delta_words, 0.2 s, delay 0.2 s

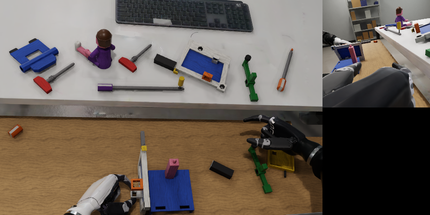R 327 724 469, -100 2 5, 5 15 99, 57, tips -22 80 169, -24 152 176, -27 102 120, -46 104 116, -64 103 111. L 55 803 314, 87 48 11, -12 -2 99, 16, tips -5 95 163, -4 134 173, 7 99 121, 26 105 118, 44 109 116. Camera 713, 12 81 58, 99 -14 0

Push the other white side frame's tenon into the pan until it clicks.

R right 0 open 3t500501500i500500500 L left 15 up 7 near 3 tipaway 0 open 16t500497501i500504501
